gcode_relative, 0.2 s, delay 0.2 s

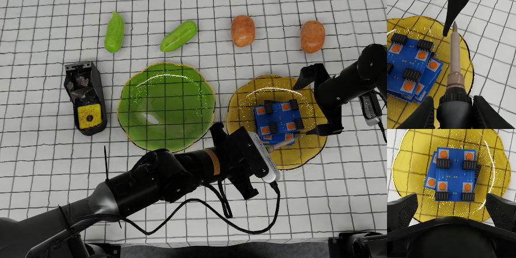R 301 -196 117, 4 34 -94, 98 16 10, 100. L 181 -69 199, 29 -71 -64, -92 -39 1, 26. Camera -1 26 861, 34 4 -94, -3 -100 -5

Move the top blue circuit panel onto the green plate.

T1 G91 G1 X2.0 Y1.3 Z-1.8 A0.2 B1.0 C-1.0 S99.8
T2 G91 G1 X0.0 Y0.0 Z0.0 A0.0 B0.0 C0.0 S0.0
